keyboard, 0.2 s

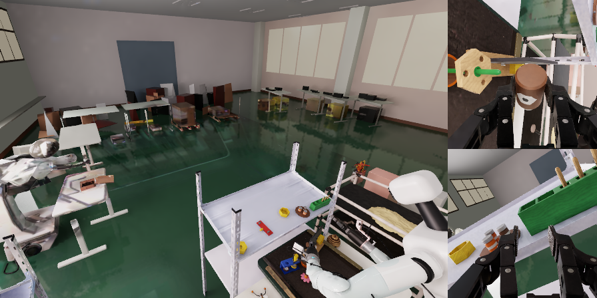R 786 1094 1208, -52 -20 83, 68 49 55, 33. L 568 1177 1028, 30 47 83, 34 -86 37, 32. Camera 1421, 0 42 91, 100 0 0

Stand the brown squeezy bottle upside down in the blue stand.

R> d18 r13 w40 i5 e7 l8 L> a42 f12 s10 i3 e3 j15 x31
